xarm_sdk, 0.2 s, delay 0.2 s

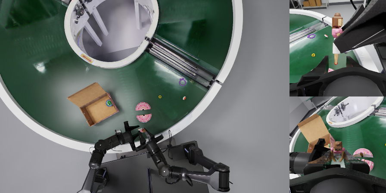R 239 -40 230, 87 29 -41, 10 -90 -42, 27. L 250 -17 194, 5 -90 -43, -100 -2 -8, 32. Camera 380 -85 1189, 4 -2 -100, -26 -97 1
right.set_servo_cartesian([238.7, -39.6, 230.2, -134.0, -54.3, -33.7])
right.set_gripper_position(274)
left.set_servo_cartesian([249.5, -17.5, 193.7, -169.8, -64.4, -97.9])
left.set_gripper_position(322)

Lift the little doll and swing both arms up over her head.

right.set_servo_cartesian([238.8, -39.6, 230.2, -134.1, -54.3, -33.6])
right.set_gripper_position(222)
left.set_servo_cartesian([252.0, -19.0, 198.7, -167.5, -64.2, -99.8])
left.set_gripper_position(308)
